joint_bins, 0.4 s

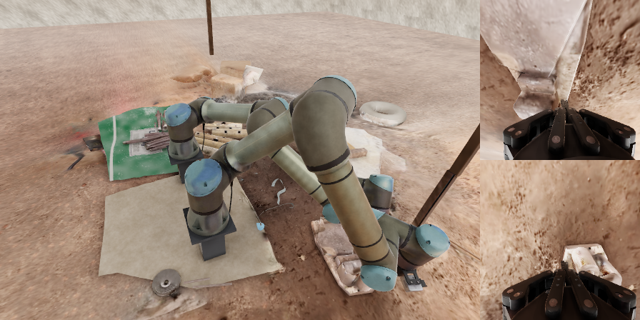R joints 39 -45 99 -138 -81 -123, 512 -582 -119, 4 19 -98, -95 31 2, 0. L joints 33 -13 41 -133 -115 48, 517 -532 -115, -21 -43 -88, 94 -32 -6, 0. Camera -105 -828 732, 29 74 -60, 93 -36 0

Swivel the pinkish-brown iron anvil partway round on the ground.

128 127 129 128 128 128 0 128 126 131 127 128 128 0
